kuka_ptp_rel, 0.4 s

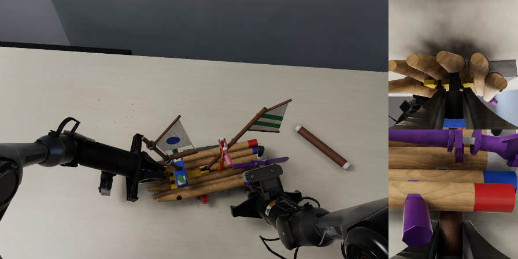R joints 38 105 -23 13 -25 -1, 289 -154 15, 61 21 -77, 32 -95 0, 22. L joints -13 107 -47 -82 56 -40, 300 88 56, 11 -80 -59, 99 13 1, 16. Camera -8 -31 734, 55 6 -83, 10 -99 0

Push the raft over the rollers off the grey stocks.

R: PTP_REL {A1 0.26, A2 -0.12, A3 -0.47, A4 1.38, A5 1.05, A6 -1.26}
R: GRIP(35.7)
L: PTP_REL {A1 -0.03, A2 0.00, A3 -0.11, A4 0.05, A5 0.00, A6 -0.14}
L: GRIP(0.0)
